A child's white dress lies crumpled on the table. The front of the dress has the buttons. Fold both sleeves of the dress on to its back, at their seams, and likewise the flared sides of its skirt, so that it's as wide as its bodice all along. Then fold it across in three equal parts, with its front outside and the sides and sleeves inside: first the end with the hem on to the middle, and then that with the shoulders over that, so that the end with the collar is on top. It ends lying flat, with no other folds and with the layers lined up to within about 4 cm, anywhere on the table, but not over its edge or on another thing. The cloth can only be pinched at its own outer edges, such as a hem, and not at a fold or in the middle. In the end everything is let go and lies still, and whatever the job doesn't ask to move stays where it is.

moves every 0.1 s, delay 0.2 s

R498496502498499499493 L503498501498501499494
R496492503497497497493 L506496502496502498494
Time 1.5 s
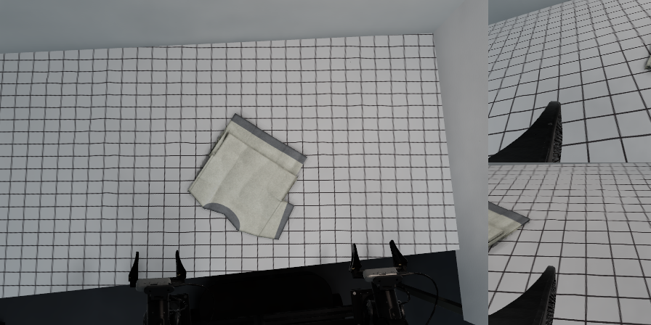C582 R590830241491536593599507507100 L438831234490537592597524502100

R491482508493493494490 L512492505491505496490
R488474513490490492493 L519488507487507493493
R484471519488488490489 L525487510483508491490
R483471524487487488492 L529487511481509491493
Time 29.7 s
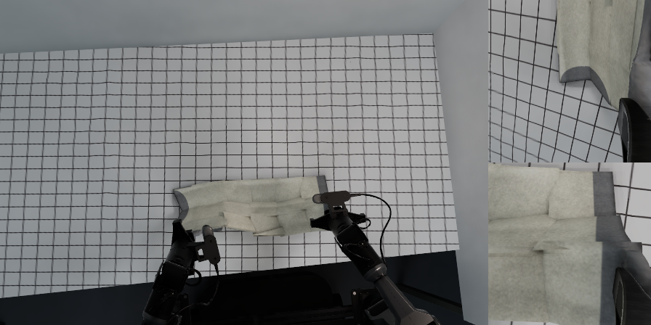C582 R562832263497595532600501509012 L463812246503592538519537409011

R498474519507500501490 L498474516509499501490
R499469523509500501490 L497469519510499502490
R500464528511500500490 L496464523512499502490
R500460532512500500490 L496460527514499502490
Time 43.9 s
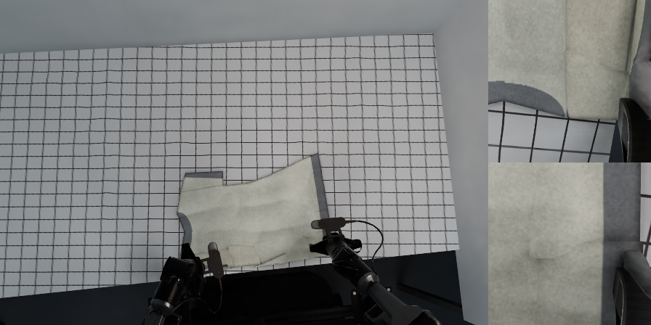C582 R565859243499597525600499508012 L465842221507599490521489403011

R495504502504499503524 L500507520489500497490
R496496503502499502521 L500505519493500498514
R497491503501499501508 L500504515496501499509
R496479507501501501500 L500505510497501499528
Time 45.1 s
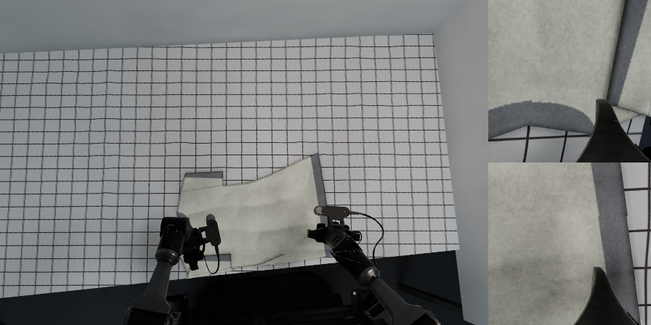C582 R562851252496597525599507489041 L464848235511595472521470407041

R495496516494512506500 L495485529510504503500
R496496517494513506500 L494493535507506505500
R496496518495513506500 L494496536505506505500
R496496518494513506500 L493501539506507506500
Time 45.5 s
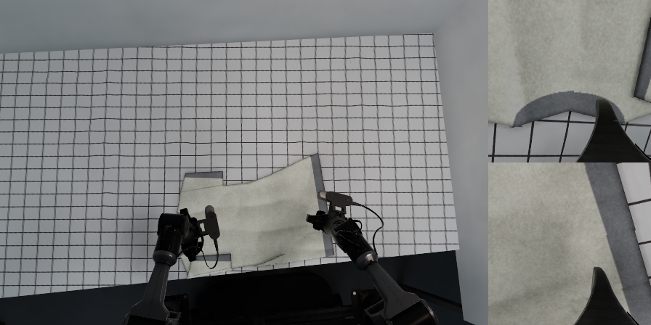C582 R560850257493598517595512473041 L463842245510598484519483403041

R495495518494514507500 L493503541507507506500
R495495518494514507500 L493504541507507506500
R495495518494515507500 L493505545511507506500
R495495519493515507500 L493505548514507506500
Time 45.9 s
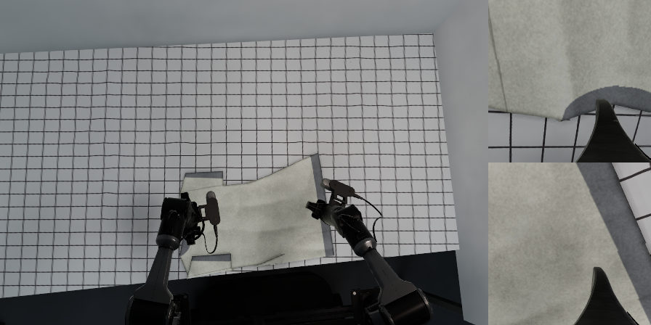C582 R559850263489599512590515459041 L462843256504599488514487402041

R496495518494515506500 L494505548515507505500
R495495518494515506500 L495507548514506504500
R495495519494515507500 L495510548512505503500
R496495519494514507500 L495511546510504503500
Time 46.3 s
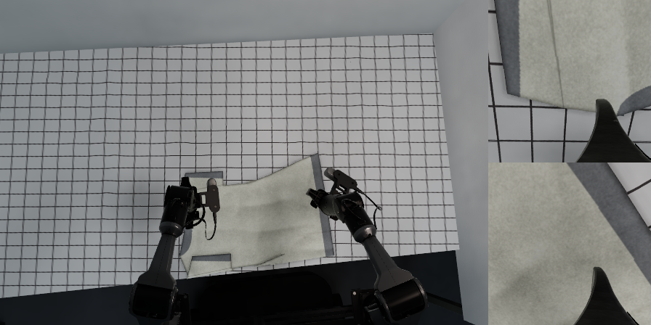C582 R557849268485599506582516445041 L460846269499600498508498400041

R495494520493515507500 L494513546507503502500
R495494520493516507500 L494515545505502502500
R496494518494515506500 L495514540504501501500
R495494520493516507500 L495511533504501501500
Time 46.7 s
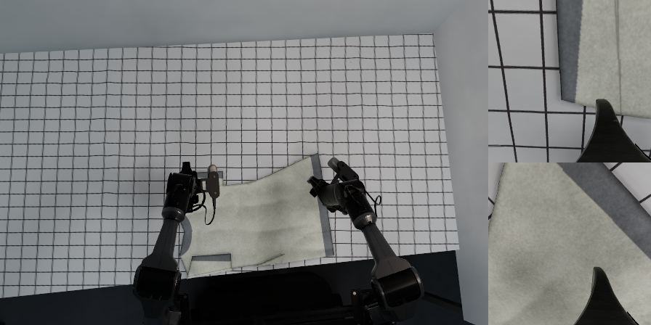C582 R556849273480598502572516432041 L459852282497600505505505400041

R494493523492518508500 L496508529504501501500
R493494527491520509500 L497503521504501501500
R493494528491521509500 L498499514504501501500
R492501533492517508500 L499496509503501501500
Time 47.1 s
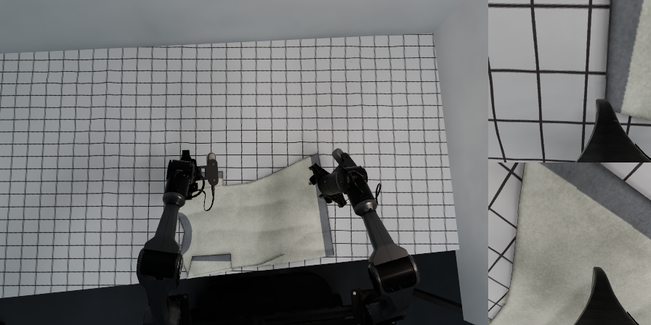C582 R554848280474596498558514419041 L458857290497600505504505400041

R492506536494513507500 L499495508503501501500
R494505528497508505500 L499496508503501501500
R495506524499505503500 L499496507503501501500
R496506523501503502500 L499497505
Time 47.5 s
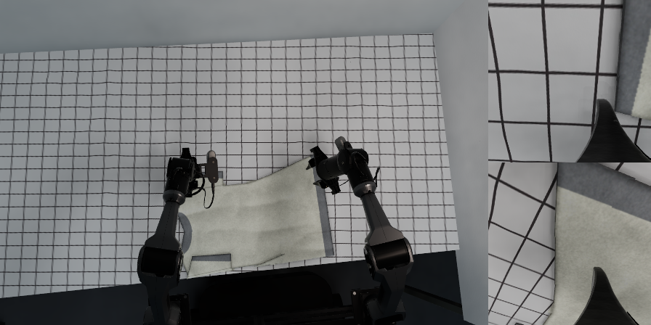C582 R551850290467594495542509410041 L458858292497600506504506400041

R496506523502503502500 L499498504
R496506520502502502500 L500498503
R497504518502502502500 L500499502
R497501515
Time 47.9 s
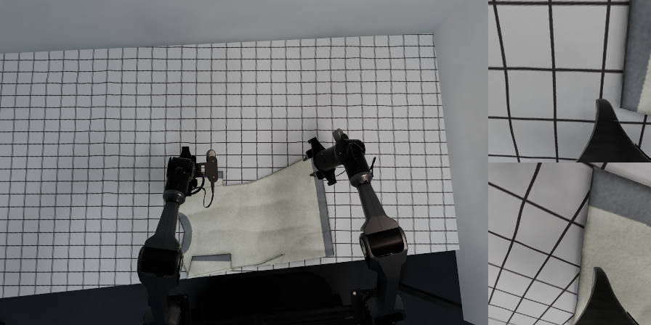C582 R549854296466594495540510409041 L457857293496600508504508400041

R498499512
R498499511
R498499511
R498499511
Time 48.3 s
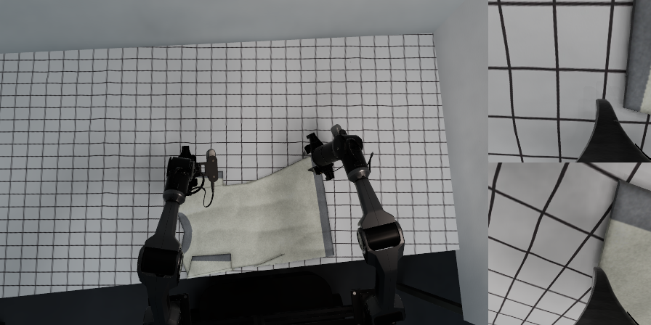C582 R548856300466594496539511408041 L457857293496600508504508400041

R498499510502501502500
R499498508
R499496506
R499495506
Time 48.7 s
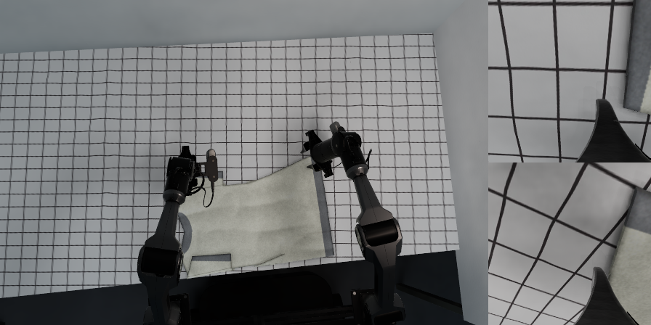C582 R548858302465594496539511408041 L457857293496600508503508400041

R499495506
R499495505
R499495505
R500495505
R501496504
R501497503
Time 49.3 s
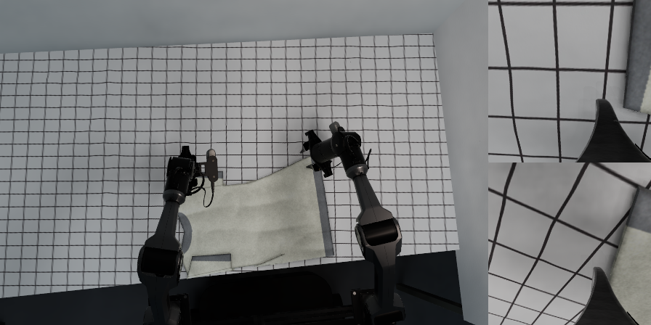C582 R547858302465593496538511408041 L457857293496600508503508400041

R501498502
R500498501
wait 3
R502501500499500499500 L501502500
R503504500497499499500 L503505500
R504506500496499499500 L504506500
R506510499496499499500 L504509499
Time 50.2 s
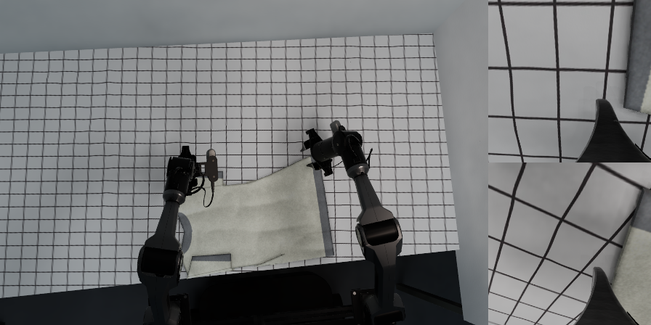C582 R548857304464593498538513408041 L457857294496600509503509400041

R506513497495499499500 L505510498
R506513496496499499500 L505510497
R504513496496499499500 L505511497
R502513496496499499500 L504511498
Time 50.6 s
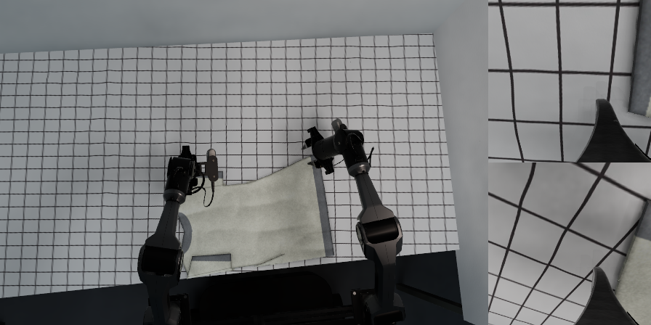C582 R549858305464593498537513408041 L457859294496600509503509400041

R501512495497499499500 L503510498
R501513495497499499500 L503510498
R501514495 L503511498
R501514495497499499500 L503510498
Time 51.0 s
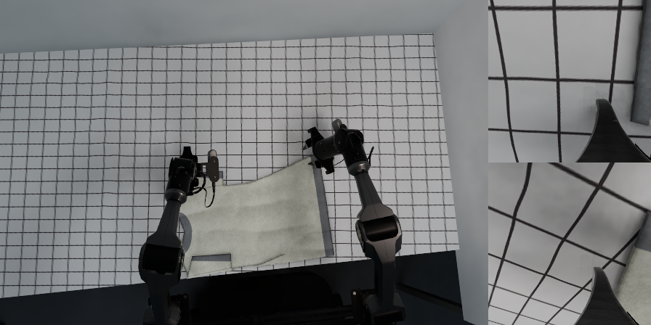C582 R549860305464593497538512408041 L458861294496600509503509400041

R501515494 L503510498
R501516495 L503510498
R500515495 L503509498
R500516495 L503510497
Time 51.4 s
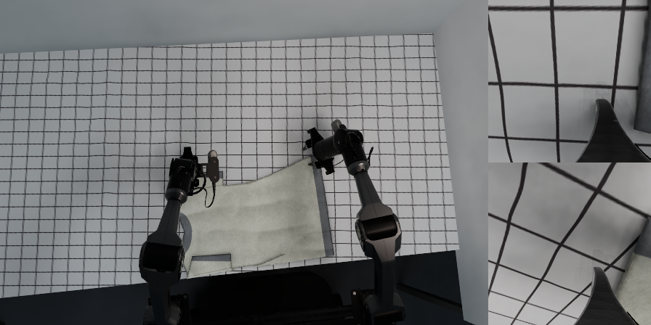C582 R550862305464593496539511408041 L458864294496600509503509400041

R500516495 L502512497
R500515495 L503513497
R500500500500500500500 L500500500500500500500
hold
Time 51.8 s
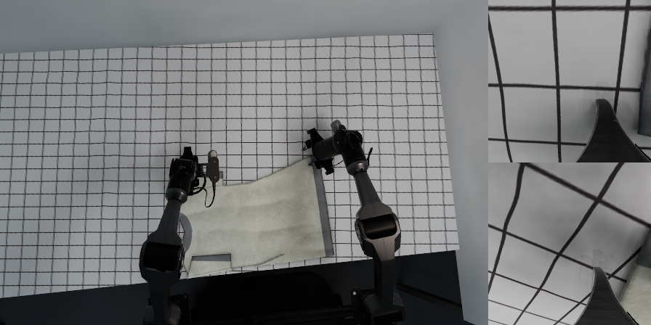C582 R550864305465593497539511408041 L458864294496599510503510401041

hold
L501502499
R500504498498500500500 L502502499
R500507496497500500500 L502502499
R501508496496500499500 L501501499
R501511495496500499500
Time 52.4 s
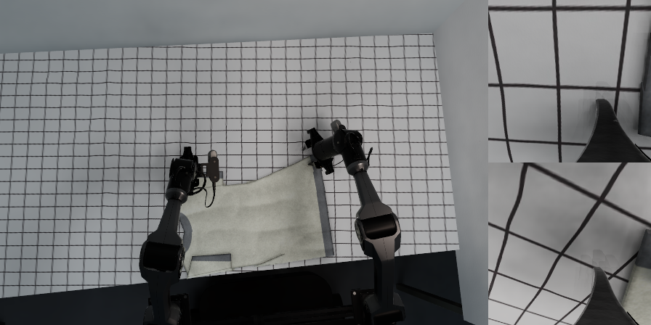C582 R550864305464593497539512409041 L458864294496599510503510401041

R501513493497500499500
R502514492497500499500
R501517492497500499500
R501520492496500499500
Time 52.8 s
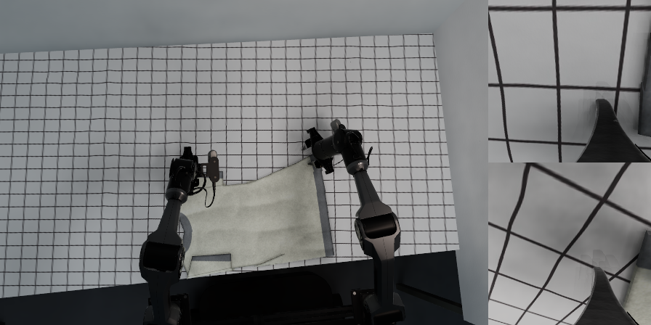C582 R550864305464593497539512409041 L458864294496599510503510401041

R501520492496499499500
R500500500500500500500 L500500500
hold
R500502499
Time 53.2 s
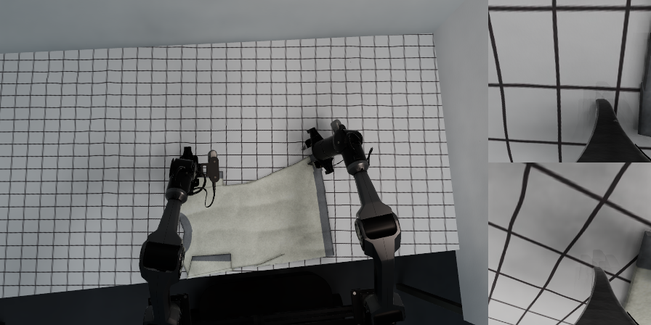C582 R550864305464593497538512408041 L458864294496599510503510401041

R500503499
R500502499 L502499498
L504498496499500500500
R500501499 L506498494498500499500
L506498495
L505498495
R500501499500500500460 L505498496499500499460
R500501499500500500460 L505498496499500499460
R500501499500500500473 L504498497499500499473
R500501499499500500489 L503498498499499499489
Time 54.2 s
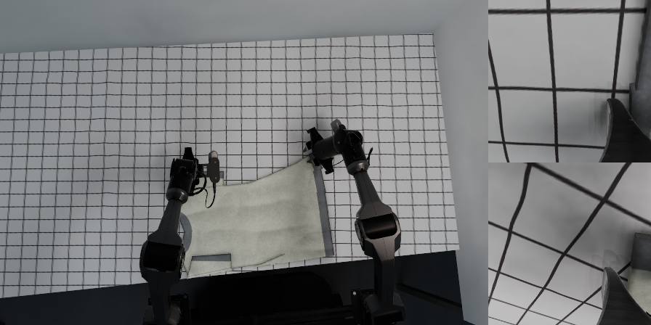C582 R550864306464593498538512408020 L458864294496599509502509400020

R500501499500500500489 L502498499500499499489
R500501499500500500489 L502498499500499500489
L501498499
L501498500
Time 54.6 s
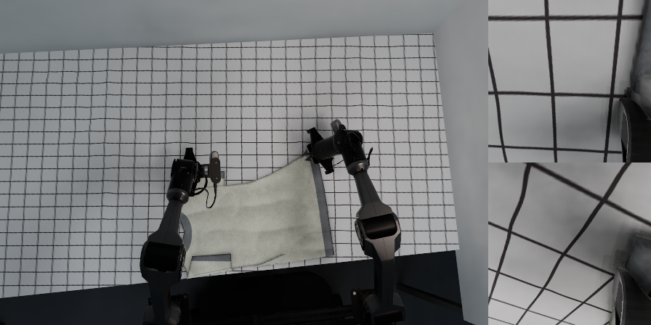C582 R550864305464593497538512408012 L459864293496600509502509400012

L500498500
L499498500
L499498500
L499498501
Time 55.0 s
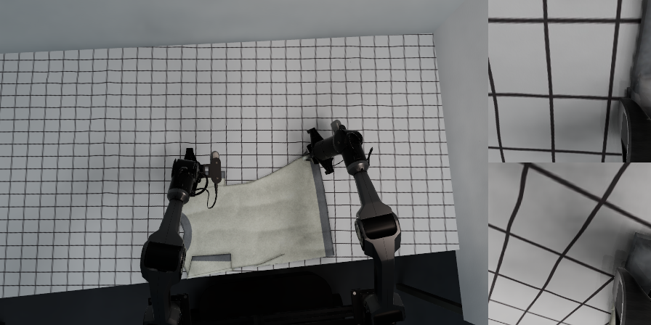C582 R550864305464593497538512408012 L459864293496600508503509400012

L499498501
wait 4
R500496500 L500496500
R500492499 L500492500502501500490
R500485498502500499490 L500485499503501500490
R501477497504500499490 L500479497505501501490
R501468495506500499490 L500472495507501501490
R501462494508500499490 L500467493508501501490
R502455492511501499490 L500458492511501502490
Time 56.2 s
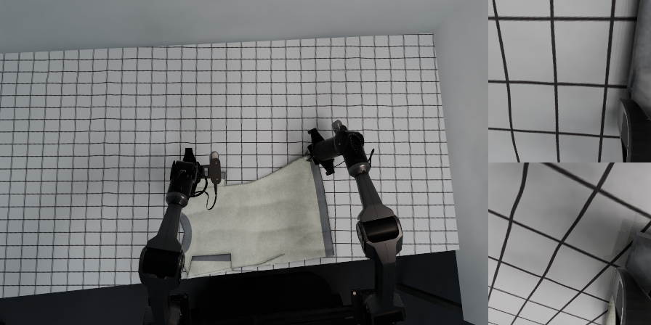C582 R550860304464593499538514409012 L459858293496599512503513401012

R503450490513501499490 L501452491512501502490
R504444488514501499490 L501446490515502502490
R504441486516501500490 L500444489516502502490
R505440484517501500490 L500443486517502503490
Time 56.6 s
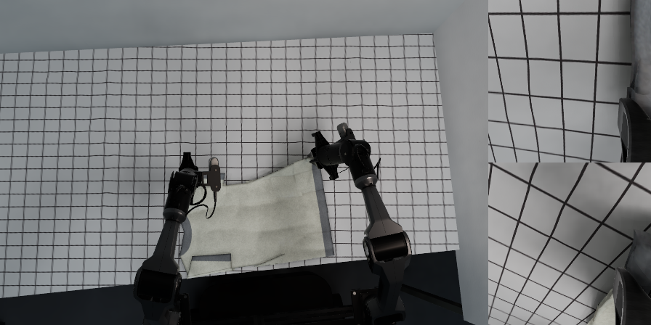C582 R550846301464593510537524410012 L459843289495597524502524403012

R505441483518502501490 L500443486518501503490
R505443482519501501490 L501444485519501503490
R505444481520501502490 L501445484520501502490
R506445479521501502490 L501447483520501502490
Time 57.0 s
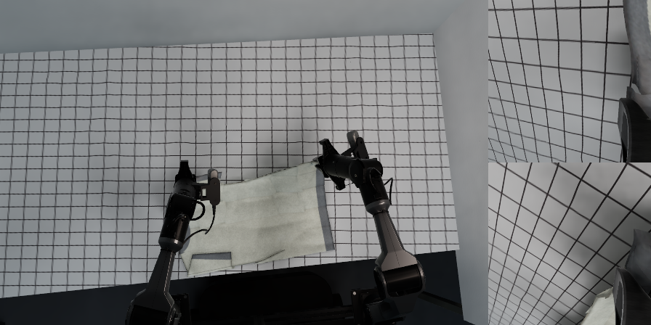C582 R552827295463589527534540415012 L459824284492591541499541409012

R506446478521501502490 L501448483521502503490
R505448477522501502490 L501450482522501503490
R505449477523500501490 L502451481523501503490
R505451476524500501490 L502452480523501502490
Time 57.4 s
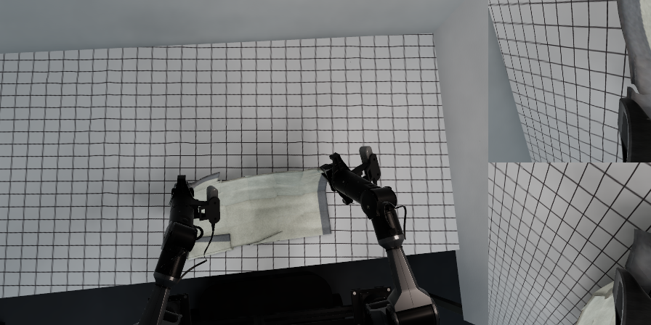C582 R553810288460580546531558425012 L459806277490580560496560420012

R505452475524500501490 L502453479523502502490
R505451474524501501490 L503452478523502502490
R505450473523501501490 L503452476522501502490
R506448473522501502490 L502451474521500502490
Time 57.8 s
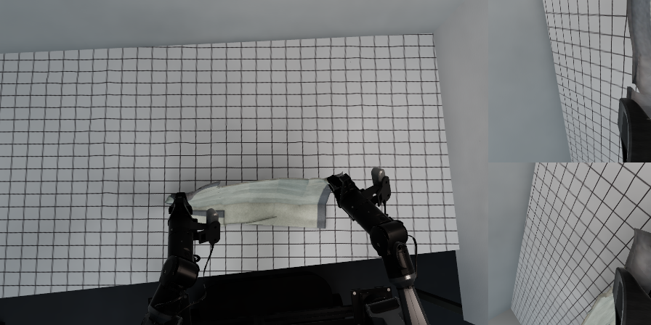C582 R555795279459565564528575441012 L460791269489562578493577437011

R506447472522500502490 L501451473520500502490
R505447473521500502490 L500452473519502501490
R505448473520500501490 L500452473518505500490
R505452476517500501490 L501455476516509498490
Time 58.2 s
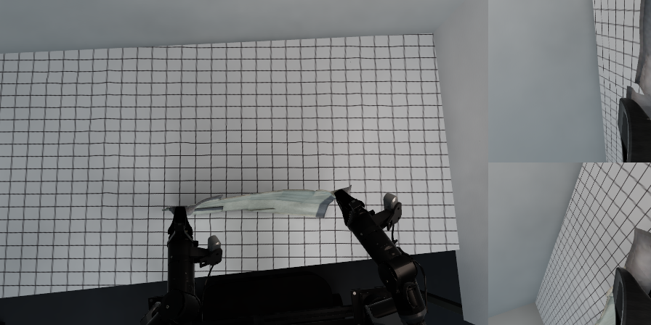C582 R556780269458548577526588459012 L462775260490542590490590457011

R505454478515500501490 L502458478515512497490
R503459482513500501490 L503464482512513497490
R503463484511500501490 L503469485510512498490
R503472488509500500490 L503476489508510500490
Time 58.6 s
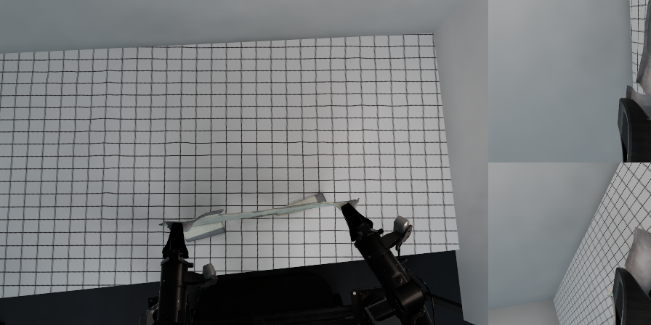C582 R557767262457534583525593474012 L462762251501526596489596474011

R504477491507500500490 L503480492506508500490
R503484495505500500490 L503486496504505500490
R502488498503500500490 L503490499503503500490
R502491499 L505494500502502500490
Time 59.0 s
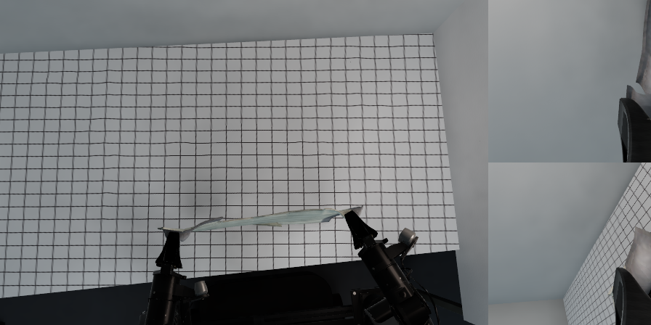C582 R557760258456528585524595481012 L461755247511520598489598482011

R501491499 L505494500502502500490
R501491499 L505494500
R502491499 L503494501
R501493499 L503495501
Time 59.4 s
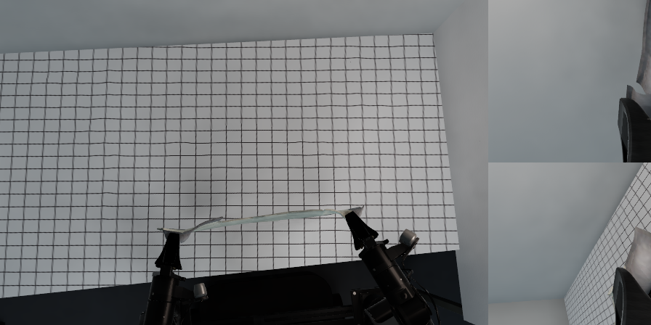C582 R557759258456527585524595482012 L462754247512519597489598482011

R501497500 L503497501
L503498501
L503499501
L502500501
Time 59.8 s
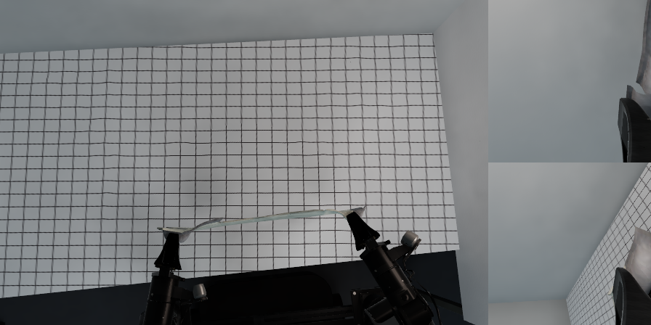C582 R557758258456526586524596483012 L461753247512518598489598484011

hold
L502501500
L501502500
hold
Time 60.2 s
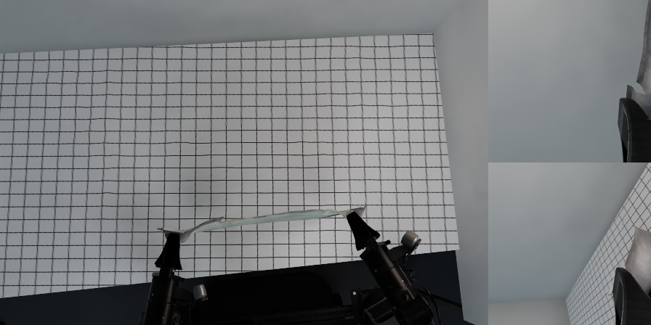C582 R558758258456526586524596484012 L462753247513517598489598485011

L498502500
L498502500
L499502500
hold
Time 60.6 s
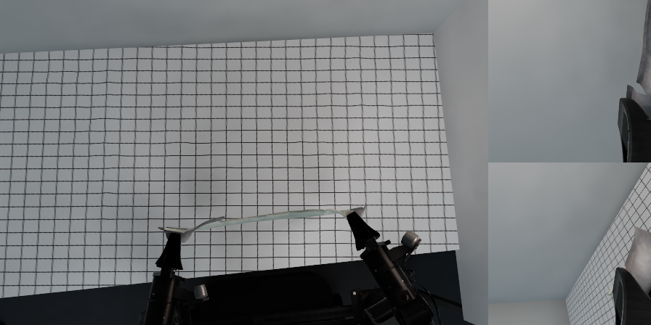C582 R558758258456526586524596484012 L462753247514517598489598485011

hold
hold
hold
hold
